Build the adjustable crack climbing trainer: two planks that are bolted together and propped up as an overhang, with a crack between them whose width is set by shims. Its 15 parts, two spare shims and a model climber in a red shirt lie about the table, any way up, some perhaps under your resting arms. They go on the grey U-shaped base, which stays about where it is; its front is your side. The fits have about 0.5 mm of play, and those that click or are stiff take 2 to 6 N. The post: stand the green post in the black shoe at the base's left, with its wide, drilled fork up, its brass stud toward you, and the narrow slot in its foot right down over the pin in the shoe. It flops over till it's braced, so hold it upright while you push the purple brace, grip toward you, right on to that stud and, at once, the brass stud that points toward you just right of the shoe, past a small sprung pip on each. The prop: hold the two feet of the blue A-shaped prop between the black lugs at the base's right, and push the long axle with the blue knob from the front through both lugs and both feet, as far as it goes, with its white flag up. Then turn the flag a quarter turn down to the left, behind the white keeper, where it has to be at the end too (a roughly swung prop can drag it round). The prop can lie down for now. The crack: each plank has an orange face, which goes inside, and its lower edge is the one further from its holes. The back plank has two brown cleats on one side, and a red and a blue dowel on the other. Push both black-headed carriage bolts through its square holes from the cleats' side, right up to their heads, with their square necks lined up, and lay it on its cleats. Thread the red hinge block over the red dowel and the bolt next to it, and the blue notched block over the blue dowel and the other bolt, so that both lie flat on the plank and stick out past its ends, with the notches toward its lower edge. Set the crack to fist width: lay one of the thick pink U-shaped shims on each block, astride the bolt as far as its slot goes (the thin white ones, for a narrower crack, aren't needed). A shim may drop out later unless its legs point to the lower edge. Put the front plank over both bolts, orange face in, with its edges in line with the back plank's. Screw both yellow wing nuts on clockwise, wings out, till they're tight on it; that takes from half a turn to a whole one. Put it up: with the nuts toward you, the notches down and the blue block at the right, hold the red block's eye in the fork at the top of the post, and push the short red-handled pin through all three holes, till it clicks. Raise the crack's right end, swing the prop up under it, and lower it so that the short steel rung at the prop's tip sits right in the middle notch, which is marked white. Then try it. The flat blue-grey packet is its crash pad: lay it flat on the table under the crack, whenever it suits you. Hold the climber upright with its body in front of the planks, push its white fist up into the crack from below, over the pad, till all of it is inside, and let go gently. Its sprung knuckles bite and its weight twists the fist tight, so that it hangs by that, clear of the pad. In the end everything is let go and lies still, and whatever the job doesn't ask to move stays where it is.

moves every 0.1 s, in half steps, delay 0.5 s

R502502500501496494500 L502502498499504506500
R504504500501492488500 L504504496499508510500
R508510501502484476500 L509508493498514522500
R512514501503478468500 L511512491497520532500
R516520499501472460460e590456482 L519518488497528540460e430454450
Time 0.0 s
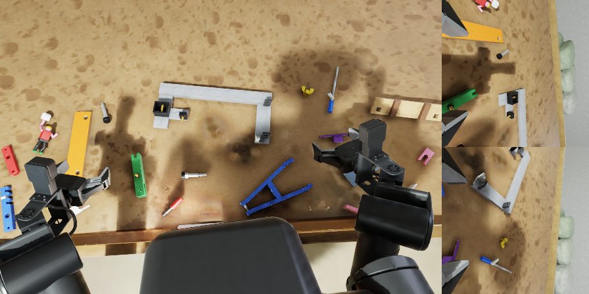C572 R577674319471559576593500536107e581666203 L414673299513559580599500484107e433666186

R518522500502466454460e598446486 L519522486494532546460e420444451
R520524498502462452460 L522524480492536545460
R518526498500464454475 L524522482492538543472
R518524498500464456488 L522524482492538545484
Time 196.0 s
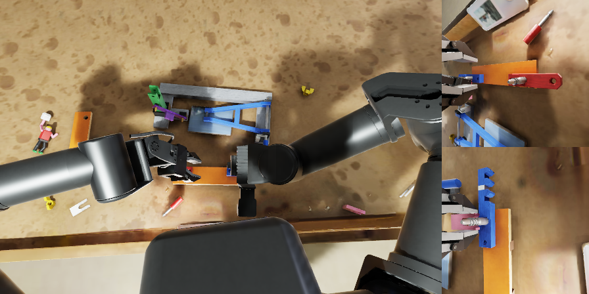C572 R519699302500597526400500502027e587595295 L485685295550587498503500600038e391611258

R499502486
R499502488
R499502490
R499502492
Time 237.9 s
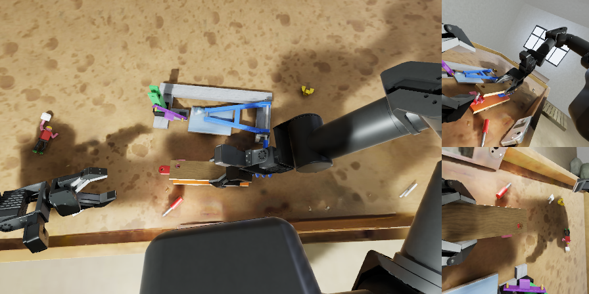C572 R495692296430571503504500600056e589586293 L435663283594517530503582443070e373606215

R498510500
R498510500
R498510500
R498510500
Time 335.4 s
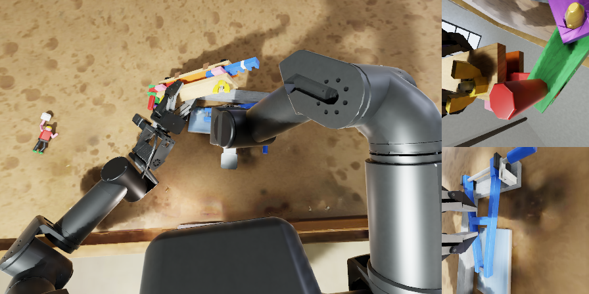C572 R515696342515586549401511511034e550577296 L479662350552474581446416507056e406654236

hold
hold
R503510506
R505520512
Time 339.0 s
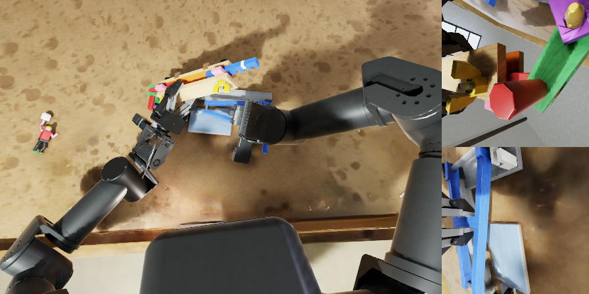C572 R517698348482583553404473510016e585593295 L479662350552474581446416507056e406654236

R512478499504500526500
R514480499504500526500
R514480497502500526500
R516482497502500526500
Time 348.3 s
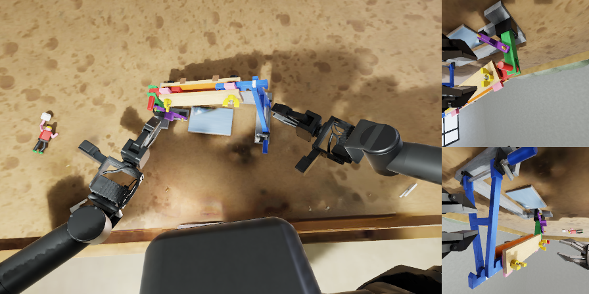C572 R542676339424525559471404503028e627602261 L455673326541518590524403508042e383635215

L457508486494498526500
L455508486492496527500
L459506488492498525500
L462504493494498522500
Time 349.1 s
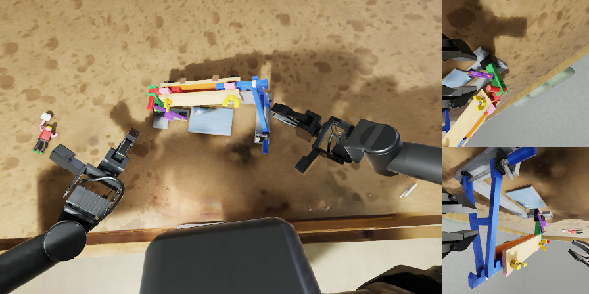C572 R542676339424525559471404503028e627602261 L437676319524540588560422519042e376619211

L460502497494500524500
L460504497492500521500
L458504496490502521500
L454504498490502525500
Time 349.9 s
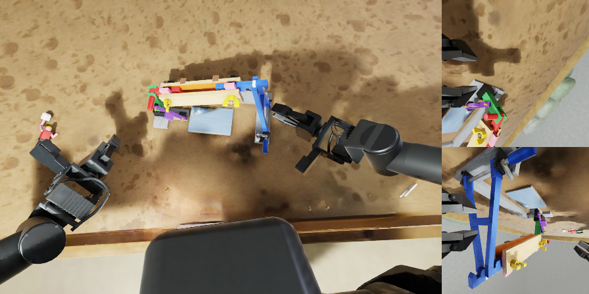C572 R542676339424525559471404503028e627602261 L422679316509556582581448526042e373607210

L456504502490502523500
L461500505492502517500
L458504502488504519500
L453504504486504523500
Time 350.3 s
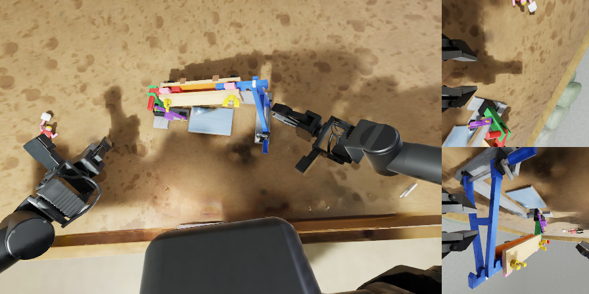C572 R542676339424525559471404503028e627602261 L414681315501563577589464528042e373603210

L455502506488504521500
L461502509490504517500
L459504508488504519500
L459504508488504519500
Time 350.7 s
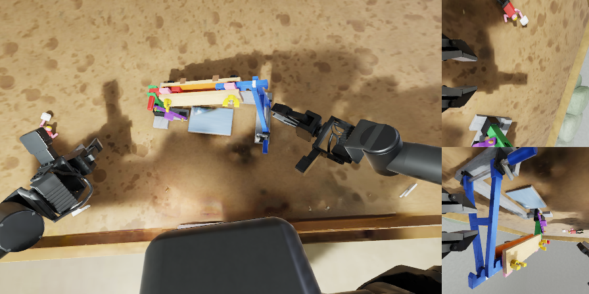C572 R542676339424525559471404503028e627602261 L406683314493569572594480528042e373601210

L459504510488504519500
L459506510486504519500
L463504511487504515500
L465502513489504513500
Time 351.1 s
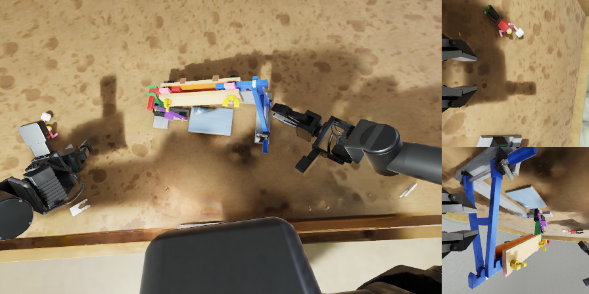C572 R542676339424525559471404503028e627602261 L396685314484576563597500525042e373601211

L463502515486504517500
L461504515484506519500
L464504517487506515500
L469502515489504513500e512540523
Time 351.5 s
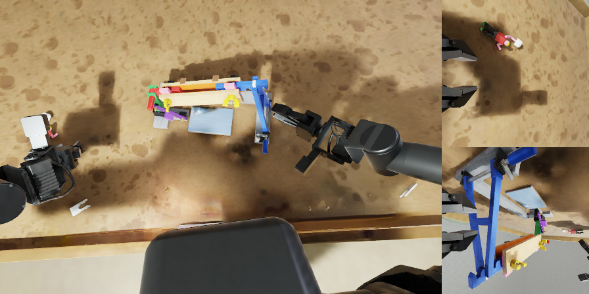C572 R542676339424525559471404503028e627602261 L389687315477579557597513521042e373605213

L467504515487504513500e514544529
L467510513483506513500
L466510517483506513500
L468506521485506513500
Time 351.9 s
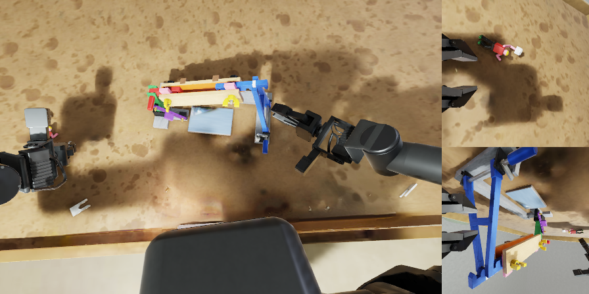C572 R542676339424525559471404503028e627602261 L381688316469582548595527514042e374611218

L468508521483508513500
L468508521481508514500
L470506523481506512500
L474506524481506510500
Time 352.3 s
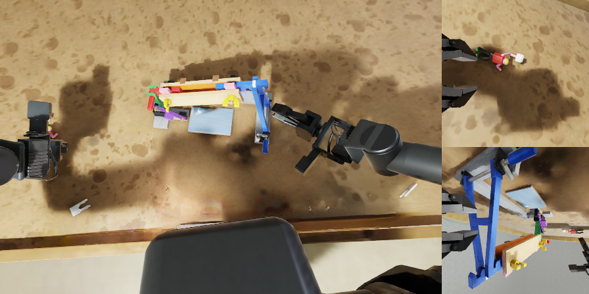C572 R542676339424525559471404503028e627602261 L373690318462584539592539506042e377618224

L470506525479508512500
L472508526479508514500
L480502524485506511500
L488500519489504507500e513472539
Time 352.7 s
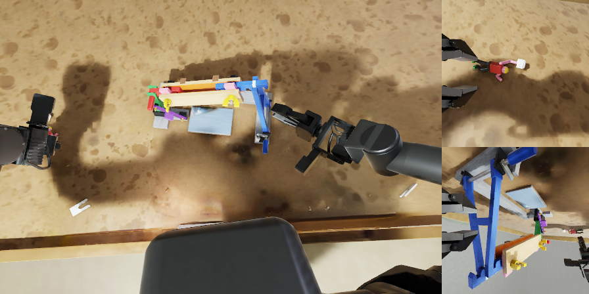C572 R542676339424525559471404503028e627602261 L365693320455585529588548495042e381621234

L491498509494502503500e506476523
L491492509
L497494506
hold
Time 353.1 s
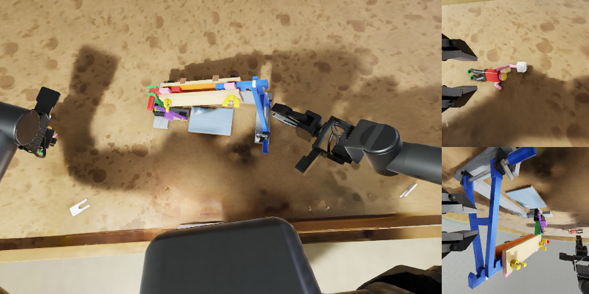C572 R542676339424525559471404503028e627602261 L359695324450584519583553483042e385621246

hold
L495514508502502502500
L489528511
L485542507502504500500
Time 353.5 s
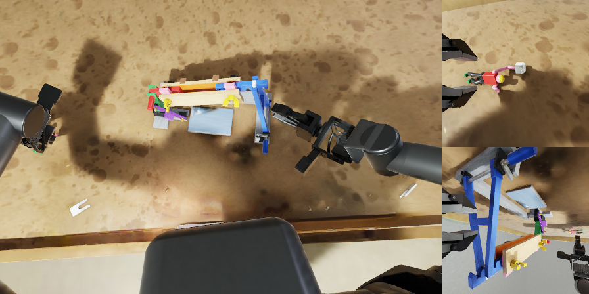C572 R542676339424525559471404503028e627602261 L357695325448584516582554479042e387618250

L483546509
L484542503
L490534503500502502500
L494528503
L494528501
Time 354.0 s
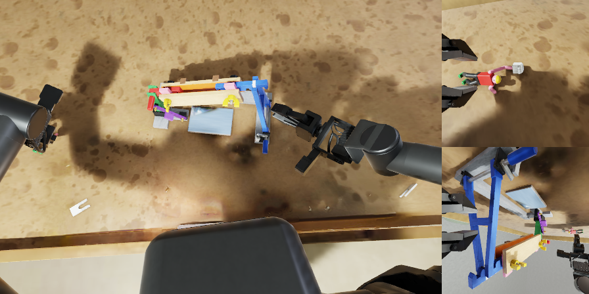C572 R542676339424525559471404503028e627602261 L356698327448583518581555479042e388619251

L496516500
L500506498
L500502500500500500471
L500502500500500500471
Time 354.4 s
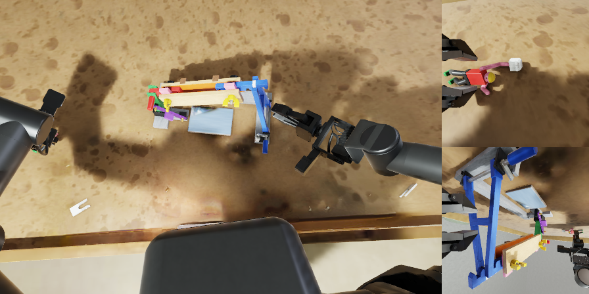C572 R542676339424525559471404503028e627602261 L353706328448583519580556478042e389621252

L500502500500500500481
L500500502500500500486
L500500502500500500486
L502502500500500500486
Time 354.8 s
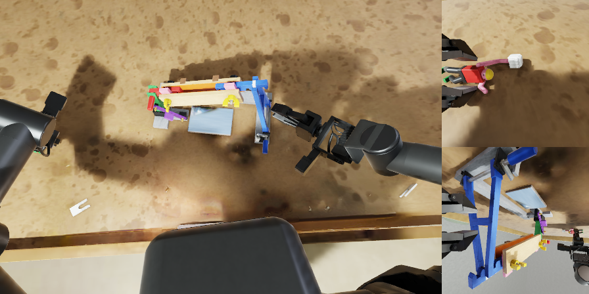C572 R542676339424525559471404503028e627602261 L352708328448583519580556478038e390622252

L502502500
hold
hold
hold
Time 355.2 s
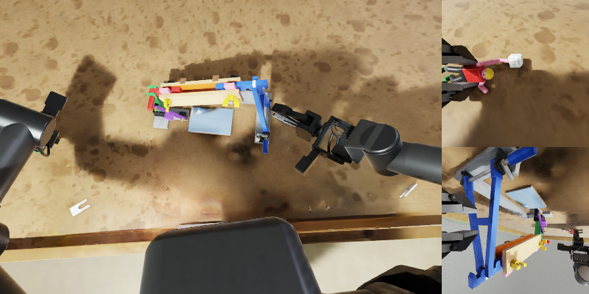C572 R542676339424525559471404503028e627602261 L352708328448583519580556478028e390622252

L502486500
L502472500
L514470501504502496490
L528474502508504495490
L542486498511508493490
L551494494511508489490
L553496491513508487490
L553494493513510489490
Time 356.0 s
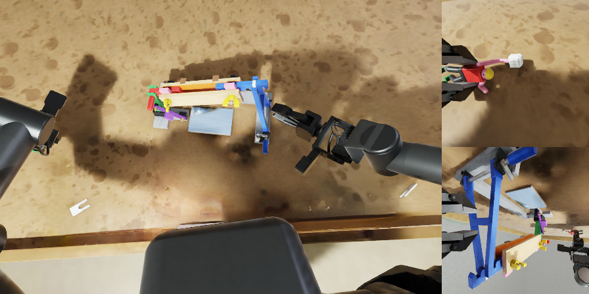C572 R542676339424525559471404503028e627602261 L354706328448583519581555478028e389621251

L575494486517512485490
L600492485524516478490
L619492474526520474490
L627492467529520472490
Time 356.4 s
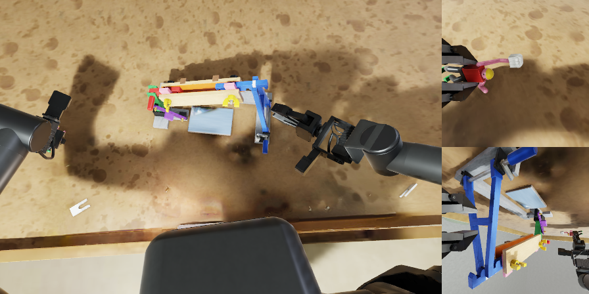C572 R542676339424525559471404503028e627602261 L364703328456585528583551478028e385620244

L634492463529522470490
L634494461527522470490
L628496465525522472490
L623500467523522472490e499514464
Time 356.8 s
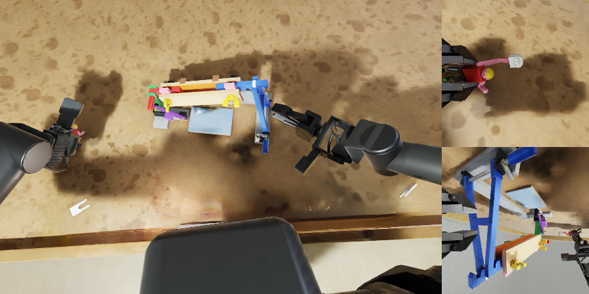C572 R542676339424525559471404503028e627602261 L382701327471584546588542477028e380619234

L605500473520518478490e504522474
L591506474514514479490
L572504484511510485490
L555502489509508489490
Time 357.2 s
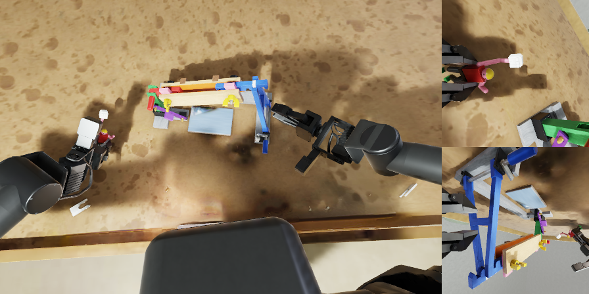C572 R542676339424525559471404503028e627602261 L414697322501573568591527470028e376616221

L553500493509508489490
L555498495509508489490
L557500495509508489490
L559500495509508487490
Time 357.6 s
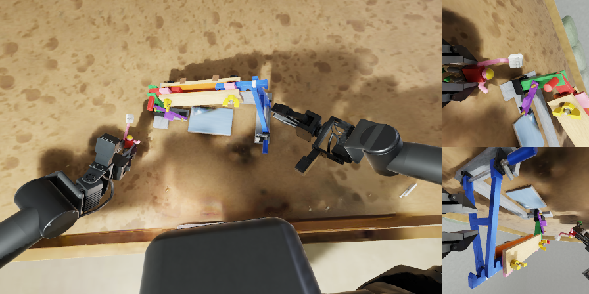C572 R542676339424525559471404503028e627602261 L432697318519562576591519463028e376620217

L561500495509510487490
L562500497509510487490
L564500500509510487490
L566500502511510487490
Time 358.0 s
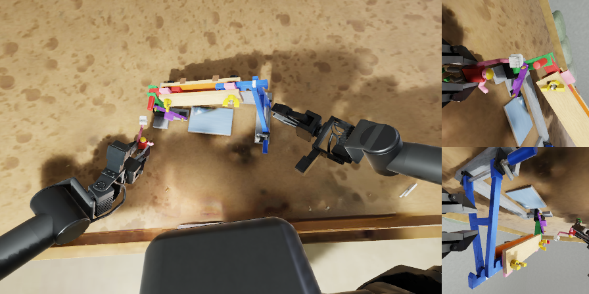C572 R542676339424525559471404503028e627602261 L442696318526556579590515459028e378623217

L570500504511510487490e530552499
L572502502509510487490e534556499
L570500506509508485490
L570500508511508485490
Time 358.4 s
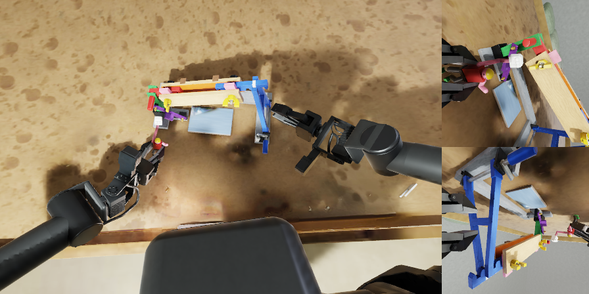C572 R542676339424525559471404503029e627602261 L454695318537547580588510454028e381630218

L571500510511508487490
L573502510509510487490
L575498513511510487490
L573498516511508487490
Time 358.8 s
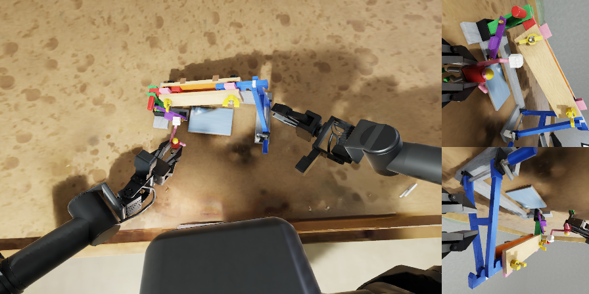C572 R542676339424525559471404503029e627602261 L468695318546536581585506448028e387640219

L557500513507508491490
L537500509505506494490e532526503
L516496505e518516496
L504498502
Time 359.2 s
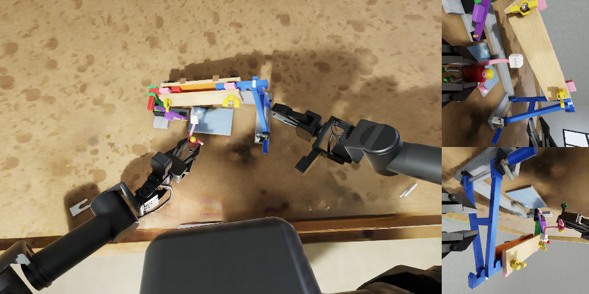C572 R542676339424525559471404503029e627602261 L483695320555525580582502443028e395649221

hold
hold
hold
L502502518
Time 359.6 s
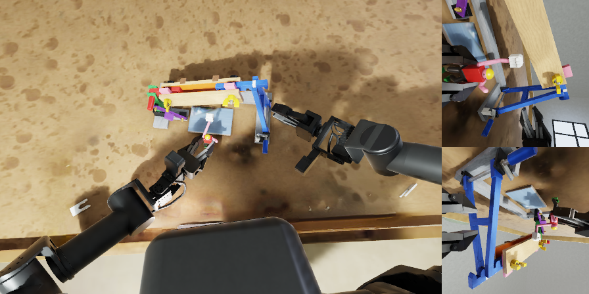C572 R542676339424525559471404503029e627602261 L493695323560518578579500439028e402655224

L505504535
L505502553500498498490
L505502561
L505502555
L504500545
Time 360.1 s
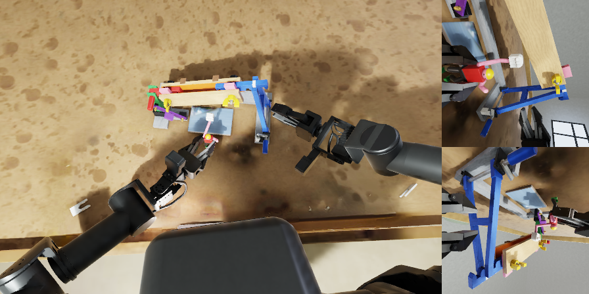C572 R542676339424525559471404503029e627602261 L493695323560518578579500439028e403656224

L502498524
L499496510e508506499
Le506506495
hold
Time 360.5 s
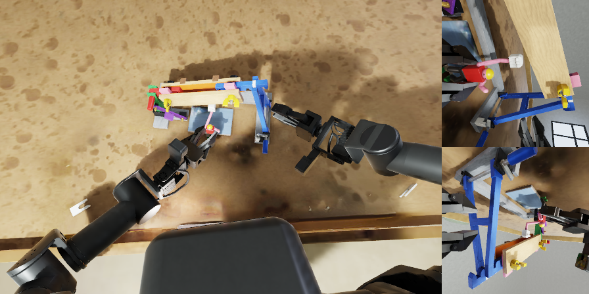C572 R542676339424525559471404503029e627602261 L495697334560518578580499439028e408658229

hold
hold
hold
L500496498
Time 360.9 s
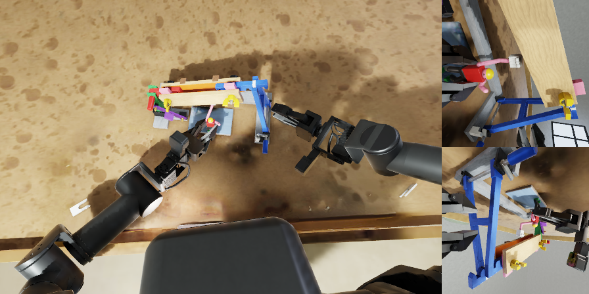C572 R542676339424525559471404503029e627602261 L495697337560518578580499440028e411659231

L500492498
L496492500
L496492502
L496492502
L498492502
L496494502
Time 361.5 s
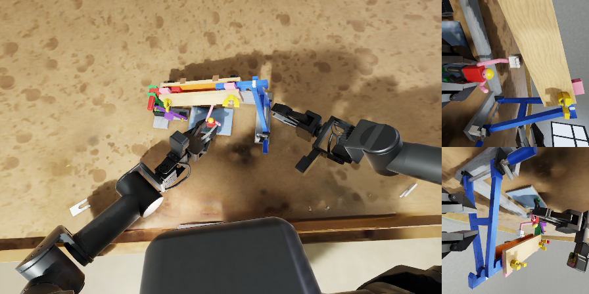C572 R542676339424525559471404503029e627602261 L495696336560517578580499439028e411659230

L496492502
L496490502
L498494504
L498498504
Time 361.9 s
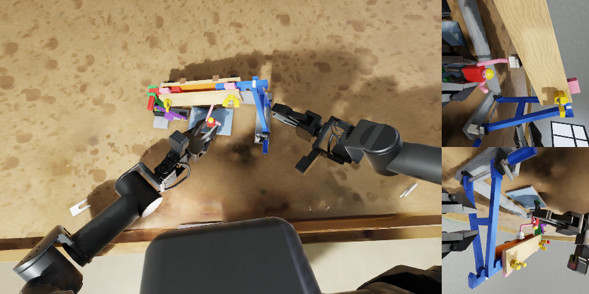C572 R542676339424525559471404503029e627602261 L495695336560518578579499439028e410659230

L496500502
hold
hold
hold
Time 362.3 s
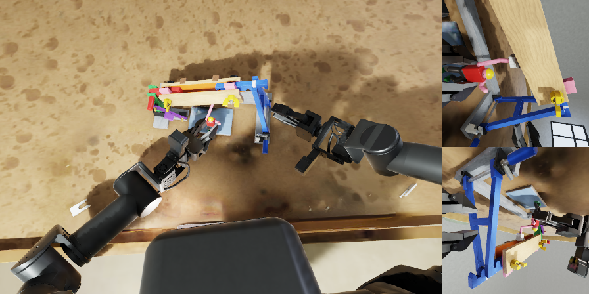C572 R542676339424525559471404503029e627602261 L495693336560518578579499439028e409658230

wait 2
L500494502
L500490502
L500488502
L500486502
L500488500
L500490500
L500490500
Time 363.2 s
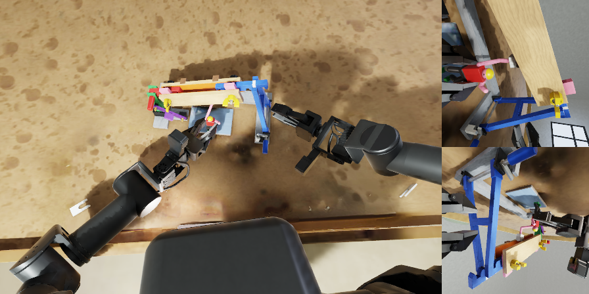C572 R542676339424525559471404503029e627602261 L495693336560518578580499440028e409658230

L500490500
L500490500
L500490500
L500490502
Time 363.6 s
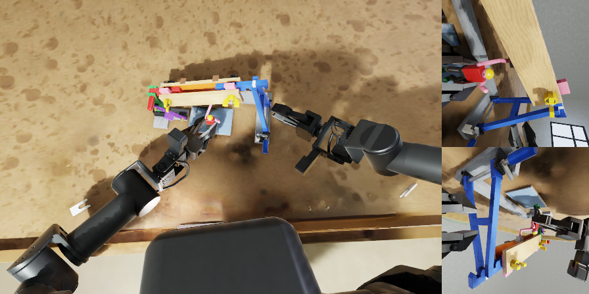C572 R542676339424525559471404503029e627602261 L495691336560518578580499440028e408657230

L500490502
L500488500
L500488500
L500488500
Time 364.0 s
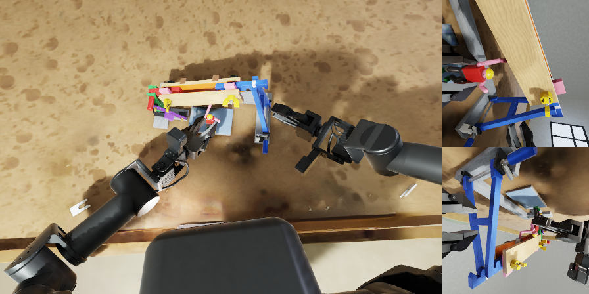C572 R542676339424525559471404503029e627602261 L495689336560518578580499440028e407657230

L500490500
L500490502
L500490502
L500492500
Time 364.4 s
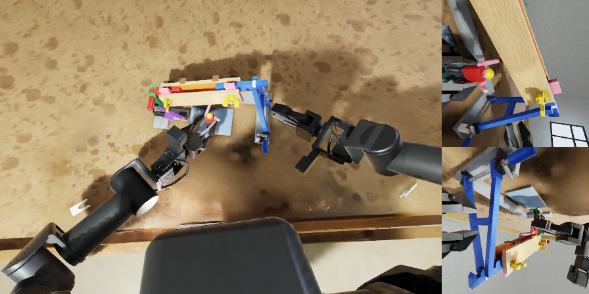C572 R542676339424525559471404503029e627602261 L495687336560518578580499440028e406656230

L500496500
hold
hold
hold
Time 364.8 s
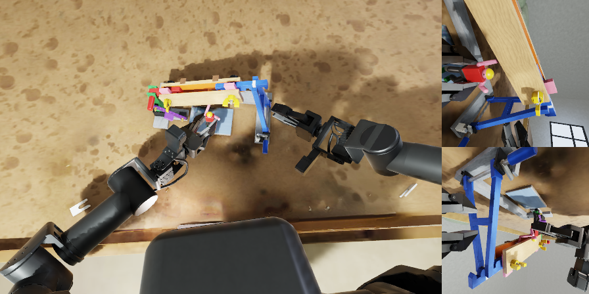C572 R542676339424525559471404503029e627602261 L495685336560518578580499440028e406656231

L500500500500500500520
L500500500500500500520
L500500500500500500515
hold
hold
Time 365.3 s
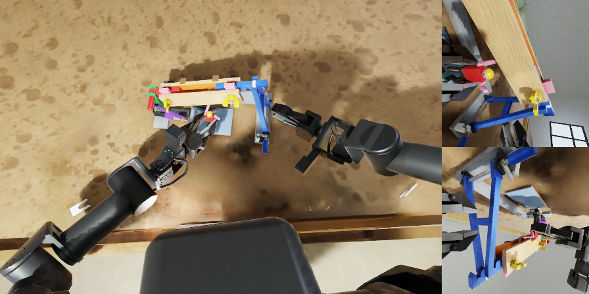C572 R542676339424525559471404503029e627602261 L495685336560518578580499440028e405656231

hold
hold
hold
hold
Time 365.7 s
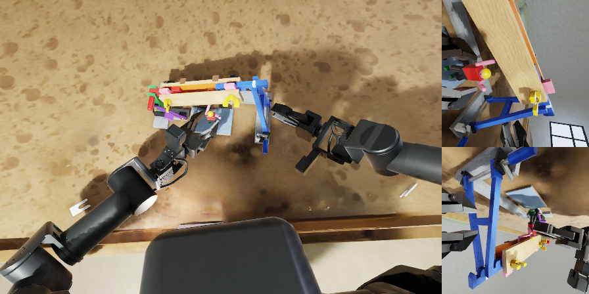C572 R542676339424525559471404503029e627602260 L495685336560518578580499440046e405655230

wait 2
R511488493 L493498489
R521478484 L484494479
R538464473 L475494468
R547454464 L471494461
R549454468499502494471 L462494449
R543460472497502488471 L455492440
R530464479497500486482 L462496451
R520472480495498484500 L475498464
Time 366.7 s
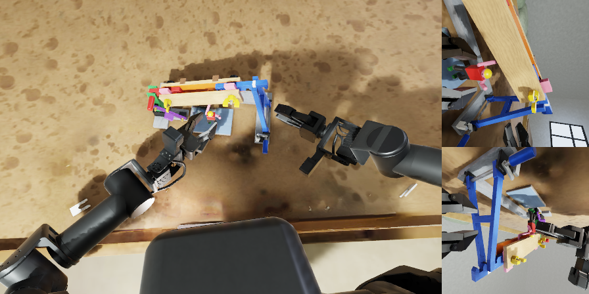C572 R546672335423526558470405503029e630601253 L492683333560517578580499440046e402653227

R510480483494496479500 L490498481
R503486484492496475500 L497502494
R495492488492496475500
R489494491494496479500
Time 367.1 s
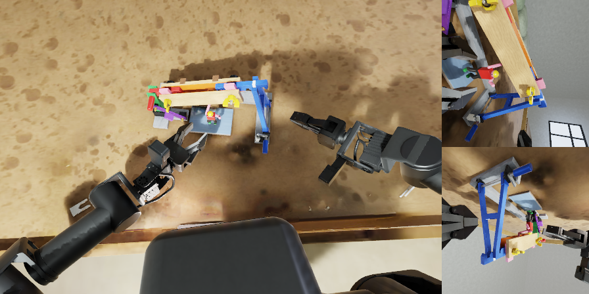C572 R554666329425533558464407506000e635601239 L485681324560517578580499440046e395649222

R485500493494494481500
R482504494492494481500
R480506494492494481500
R480506496494494481500
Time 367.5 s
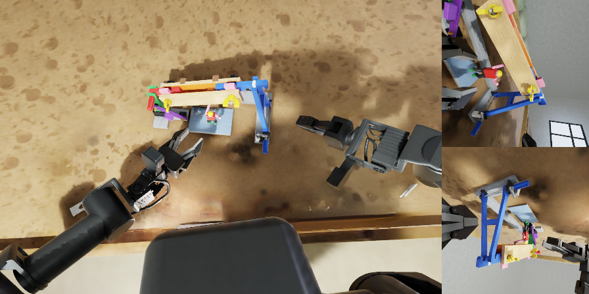C572 R556664325431549553448415511000e636602232 L483681321560518578580499440046e392647219

R480510498494494481500
R478510500492494481500
R476512500491494483500
R476512500493494483500
